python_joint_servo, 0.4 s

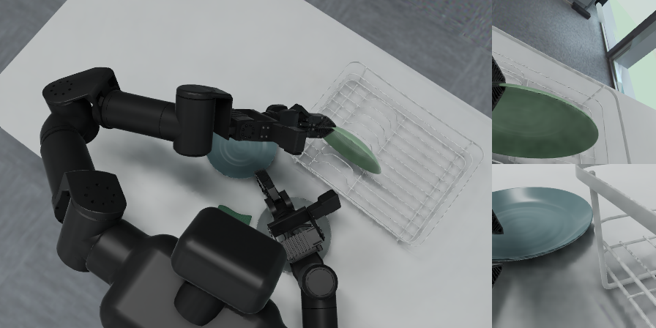R joints 9 -18 30 -118 -99 24 -41, 331 83 41, 43 69 -58, -26 -52 -81, 26. L joints -49 51 -57 -138 31 57 -5, 470 7 232, 60 -60 -52, -78 -33 -53, 3. Camera 26 -74 1433, 22 15 -96, 56 -83 0
right.servo_j([0.156, -0.321, 0.532, -2.054, -1.720, 0.415, -0.709])
right.gripper.move(0.026)
left.servo_j([-0.851, 0.882, -0.995, -2.409, 0.537, 0.993, -0.079])
left.gripper.move(0.003)

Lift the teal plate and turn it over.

right.servo_j([0.082, -0.312, 0.608, -1.966, -1.711, 0.360, -0.675])
right.gripper.move(0.025)
left.servo_j([-0.796, 0.894, -1.052, -2.372, 0.477, 0.916, -0.058])
left.gripper.move(0.000)
